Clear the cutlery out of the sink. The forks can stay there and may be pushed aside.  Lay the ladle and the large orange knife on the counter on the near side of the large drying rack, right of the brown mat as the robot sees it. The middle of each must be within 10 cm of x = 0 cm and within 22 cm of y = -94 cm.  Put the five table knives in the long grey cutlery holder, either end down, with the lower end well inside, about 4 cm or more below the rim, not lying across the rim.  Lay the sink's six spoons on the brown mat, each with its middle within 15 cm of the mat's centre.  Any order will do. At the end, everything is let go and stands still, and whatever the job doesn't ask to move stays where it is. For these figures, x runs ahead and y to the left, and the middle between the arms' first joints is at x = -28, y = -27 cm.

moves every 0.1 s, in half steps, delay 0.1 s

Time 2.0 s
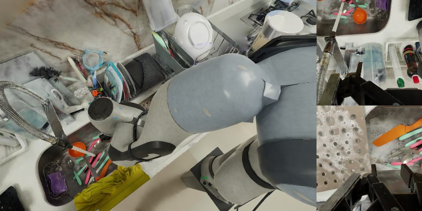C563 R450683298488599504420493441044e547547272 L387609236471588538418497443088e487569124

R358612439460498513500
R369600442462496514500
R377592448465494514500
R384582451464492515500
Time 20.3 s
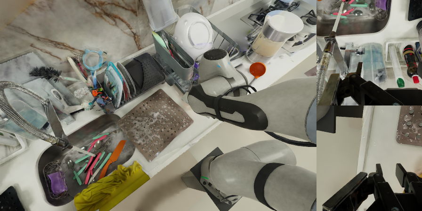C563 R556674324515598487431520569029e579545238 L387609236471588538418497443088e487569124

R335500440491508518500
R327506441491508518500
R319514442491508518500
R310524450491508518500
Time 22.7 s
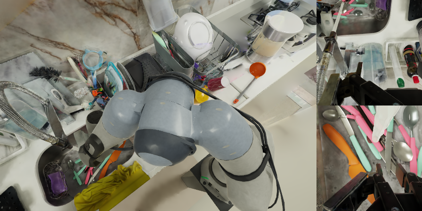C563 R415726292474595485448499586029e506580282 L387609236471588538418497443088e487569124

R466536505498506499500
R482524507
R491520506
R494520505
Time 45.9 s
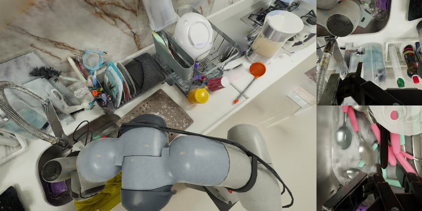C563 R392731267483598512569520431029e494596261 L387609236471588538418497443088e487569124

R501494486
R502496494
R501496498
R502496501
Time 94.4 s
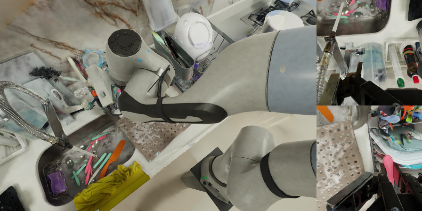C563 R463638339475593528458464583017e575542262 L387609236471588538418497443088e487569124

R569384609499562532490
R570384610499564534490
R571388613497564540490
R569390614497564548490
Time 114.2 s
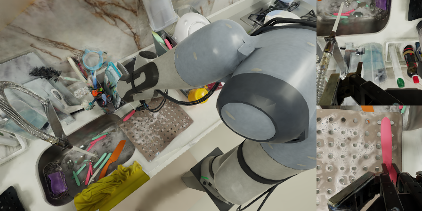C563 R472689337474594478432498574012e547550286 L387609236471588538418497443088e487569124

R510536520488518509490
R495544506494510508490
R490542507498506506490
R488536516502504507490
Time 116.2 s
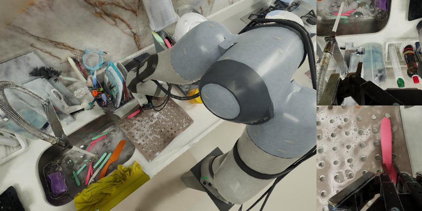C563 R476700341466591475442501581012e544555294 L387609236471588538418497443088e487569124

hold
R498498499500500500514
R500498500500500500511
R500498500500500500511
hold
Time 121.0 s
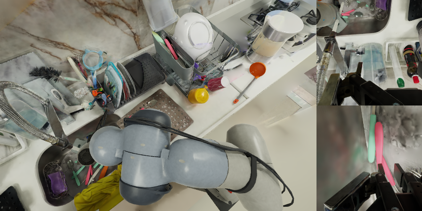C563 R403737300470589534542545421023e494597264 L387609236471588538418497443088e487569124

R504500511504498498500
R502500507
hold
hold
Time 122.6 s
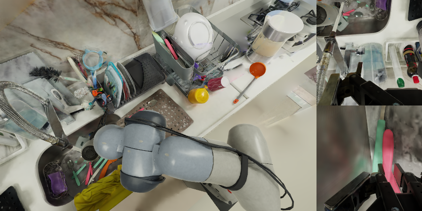C563 R400749308470588537543547423023e492610269 L387609236471588538418497443088e487569124

R489522502
R491518498
R495512496
R496508495
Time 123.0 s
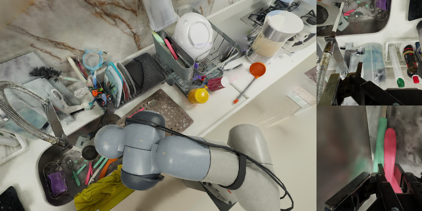C563 R399751309470588537543547423023e491612270 L387609236471588538418497443088e487569124

R496508495
R498508493
R498508496
R500506497
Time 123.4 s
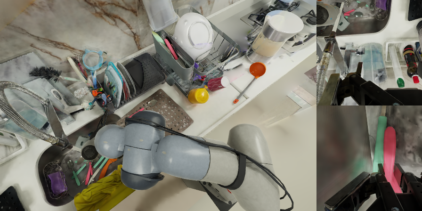C563 R398751308470588536543547423023e491613270 L387609236471588538418497443088e487569124

hold
hold
hold
hold
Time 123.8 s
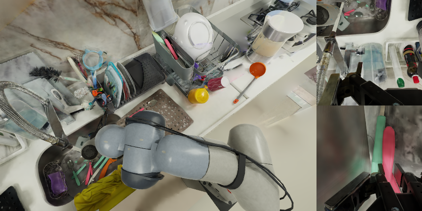C563 R398752308470589536544546423023e491614271 L387609236471588538418497443088e487569124

hold
R500500500500500500477
R500500500500500500477
R500500500500500500479
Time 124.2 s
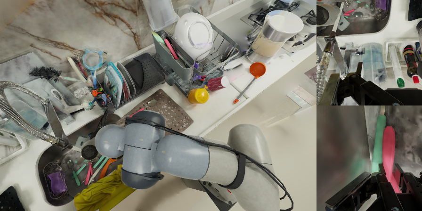C563 R398752308470589536544546423018e491614271 L387609236471588538418497443088e487569124

R500500500500500500486
R500500500500500500486
R500500500500500500486
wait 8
R503480500504500501490
R504462498507502500490
R516434495510506503490
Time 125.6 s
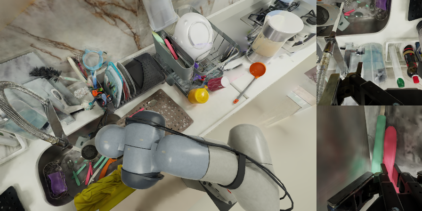C563 R398752308470588536544546423015e491613270 L387609236471588538418497443088e487569124

R529408492514510505490
R566386482504528508490
R598372473489544512490
R622374467474556511490
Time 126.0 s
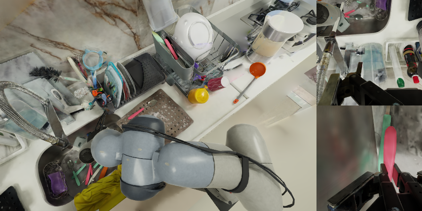C563 R399743308470586541538550422015e492607264 L387609236471588538418497443088e487569124

R638380469464564511490
R643386469459570512490
R642394467456574512490
R638396466455578514490
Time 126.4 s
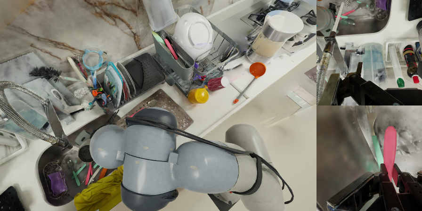C563 R413729305476590537509540409015e498588262 L387609236471588538418497443088e487569124

R633396469456580512490
R626394475459582512490
R621392475462584511490
R616392479466586512490
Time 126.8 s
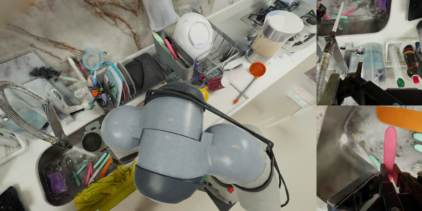C563 R427717303482595525470519406015e510571268 L387609236471588538418497443088e487569124

R612396481467586510490
R610402487471586508490
R605408493472588507490
R600418503475588506490
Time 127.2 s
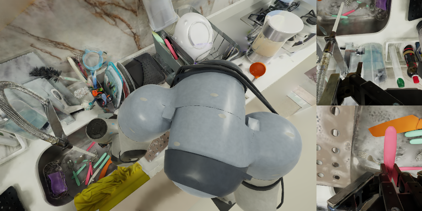C563 R440705303486598516434503425015e523559271 L387609236471588538418497443088e487569124

R596424509475590506490
R592434517479590504490
R588440523480590503490
R586446532483594502490
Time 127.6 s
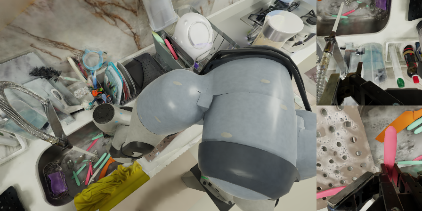C563 R451696306490599510408494461015e534552271 L387609236471588538418497443088e487569124

R584450541484596501490
R587454550487604500490
R588456556486608499490
R591464565490616497490
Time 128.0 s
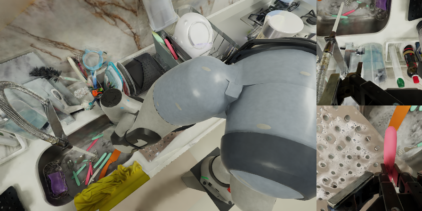C563 R461691313494600505400494508015e542548272 L387609236471588538418497443088e487569124

R592470571491622496490
R583486569494614495490
R573498562495602494490
R552522541499576494490
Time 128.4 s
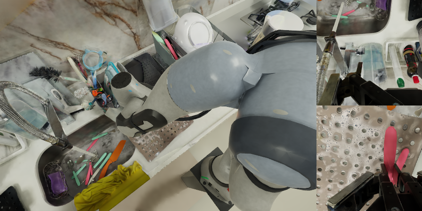C563 R473689325500600503420498560015e546547273 L387609236471588538418497443088e487569124

R532542524501552496490
R516550512501532496490
R508554506501522498490
R501548508503516500490
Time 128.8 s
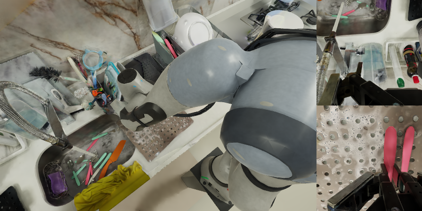C563 R478693328503600501436501577015e544548275 L387609236471588538418497443088e487569124

R498542509504512501490
R497534508504512501490
R495532506504510501490
R495520506503510502490
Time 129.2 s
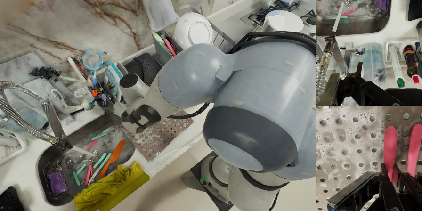C563 R479699329504600501438502579015e539551277 L387609236471588538418497443088e487569124

R494512505503510502490
R495506506503510502490
R495502506503508502490
R495500506503508502490
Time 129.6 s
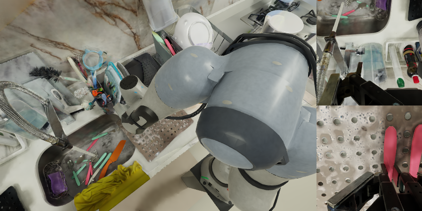C563 R479701329504600501438502579015e538551278 L387609236471588538418497443088e487569124

R495500506503508502490
R498500506503508502490
hold
hold
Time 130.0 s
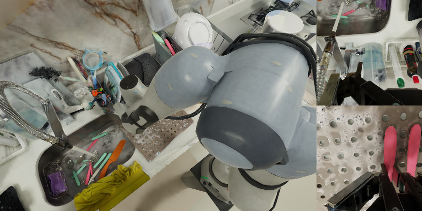C563 R478701329503600502441500581015e538552278 L387609236471588538418497443088e487569124

hold
hold
hold
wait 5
R503500500500498500515
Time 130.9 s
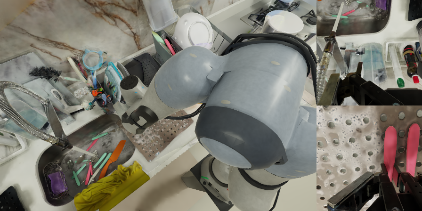C563 R478701330503600502442500581015e537552278 L387609236471588538418497443088e487569124

R503500500500498500515
R503500500500498500515
R503500500500498500505
hold
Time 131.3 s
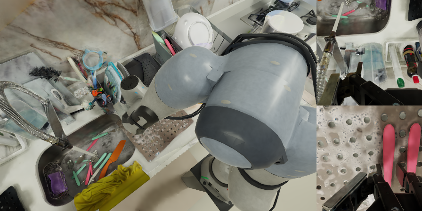C563 R478702329503600502442500581029e537552278 L387609236471588538418497443088e487569124

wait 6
R498476499
R498456499
R497426498
R496402495
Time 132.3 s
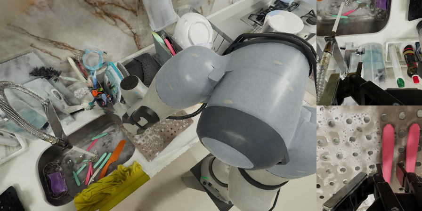C563 R478700330502600503440499580029e539551278 L387609236471588538418497443088e487569124

R476410482496502502500
R454428471496502505500
R426464455497498508500
R406494442496496509500
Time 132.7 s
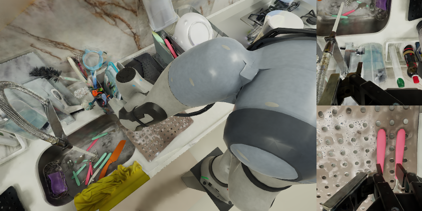C563 R474689329500600503438497579029e545548275 L387609236471588538418497443088e487569124

R390518433493496510500
R379534435493498512500
R373550443493498512500
R371560449493496512500
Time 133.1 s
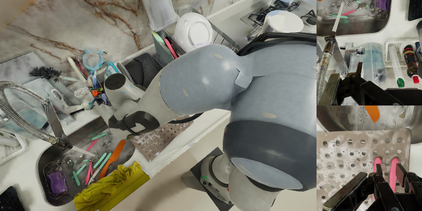C563 R460688319493600502435494576029e542549273 L387609236471588538418497443088e487569124

R375572454493494512500
R377580458493490512500
R382590464492490514500
R387596468492490514500
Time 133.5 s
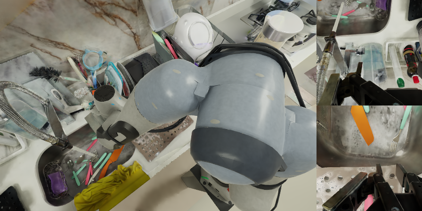C563 R444696312486599500432491573029e531555275 L387609236471588538418497443088e487569124

R390602473492490514500
R394604475493488512500
R392604477495488514500
R389602475496488515500
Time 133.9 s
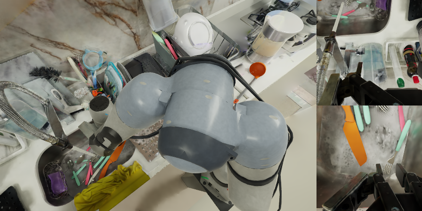C563 R430708307480598497427487567029e519565279 L387609236471588538418497443088e487569124

R387598471501486516500
R385594467501486516500
R384590465504484515500
R384588465505484514500
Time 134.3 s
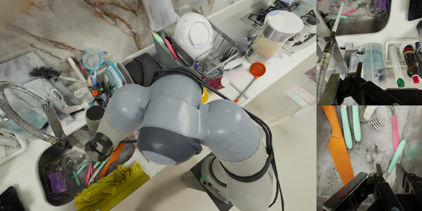C563 R416720303472596496423480561029e508577282 L387609236471588538418497443088e487569124

R391586469507486510500
R399584472507488510500
R416576479507490508500
R431568489506492505500
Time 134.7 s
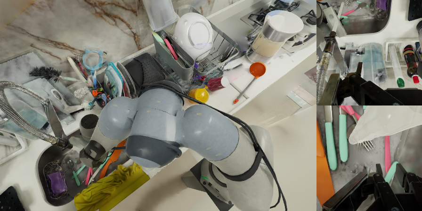C563 R402729298466594496421474556029e501590282 L387609236471588538418497443088e487569124

R454550498504494501500
R470536503504496501500
R484524501
R493520500
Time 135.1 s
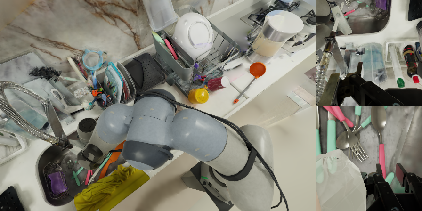C563 R395735298464593496421472554029e497598281 L387609236471588538418497443088e487569124

R495518496
R498518496
R498518496
R498516496
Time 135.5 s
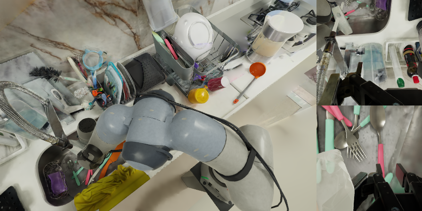C563 R395735298464593497420471553029e497598281 L387609236471588538418497443088e487569124

R498510496
R498504499
hold
R502496501
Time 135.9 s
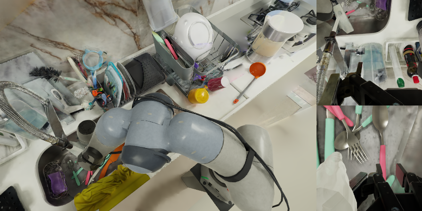C563 R394737297465594497420471552029e496600280 L387609236471588538418497443088e487569124

R503496500
R503496500
R504496498
R504496498
R504496498
R504496498
R504496498
R497516498498502499494
R490538497498502499494
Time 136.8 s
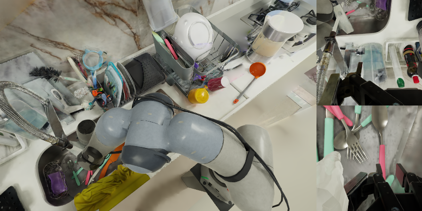C563 R394737297465594497420471552029e496601280 L387609236471588538418497443088e487569124

R480558497
R468576499
R466574499
R467564500
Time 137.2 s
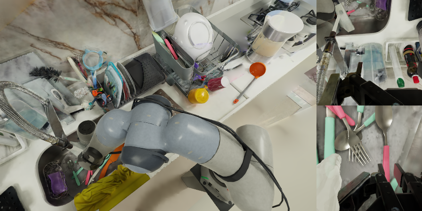C563 R394743297466594496419473552023e495605280 L387609236471588538418497443088e487569124

R470550500
R473538502
R476532502
R476532502
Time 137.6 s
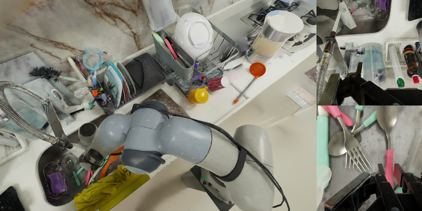C563 R392749297466594496419473552023e493612280 L387609236471588538418497443088e487569124

R482526501
R484522501
R487516500
R489514502
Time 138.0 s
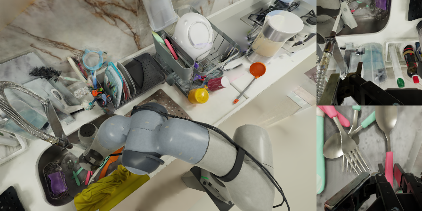C563 R390751297466594496419473552023e493615279 L387609236471588538418497443088e487569124

R492512501
R492512501
R493512500
R494508501
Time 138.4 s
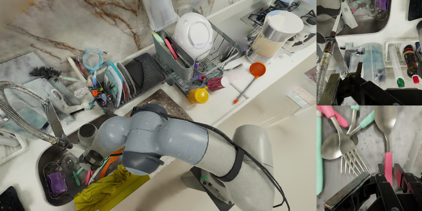C563 R390752297466594496419472552023e493616279 L387609236471588538418497443088e487569124

R497506500
R499502502
hold
hold
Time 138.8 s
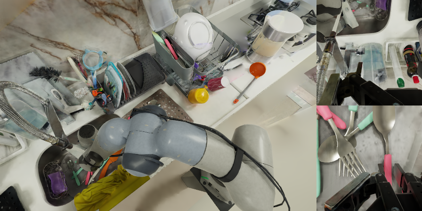C563 R389753297465594497420472553023e492618278 L387609236471588538418497443088e487569124

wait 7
R502502501500500500477
R502502501500500500477
R502502501500500500479
R500500500500500500486
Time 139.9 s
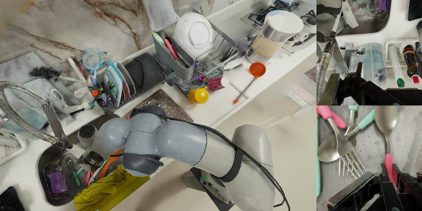C563 R389753297465594497420472553014e492618278 L387609236471588538418497443088e487569124

R500500500500500500486
R500500500500500500486
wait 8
R506484492
R509466484
R524440471492496501490
R538412456486492502490
R566376459492476501490
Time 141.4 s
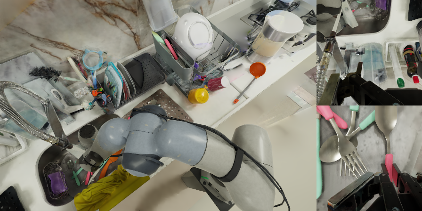C563 R389752296465594496420472554014e493615279 L387609236471588538418497443088e487569124

R589346471500460500490
R619338484515444496490
R644340488526434492490
R658350489533432490490
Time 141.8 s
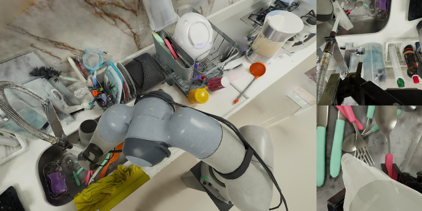C563 R397737294466594492413472540014e498599283 L387609236471588538418497443088e487569124

R666360489533434490490
R664362498528446489490
R661362508524458488490
R654358518518474489490
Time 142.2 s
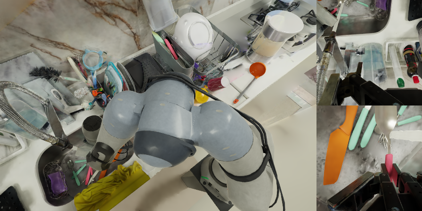C563 R416721294472596496404473510014e508577281 L387609236471588538418497443088e487569124

R649356521512484487490
R648360529507498488490
R651366535501508488490
R662384546494524488490
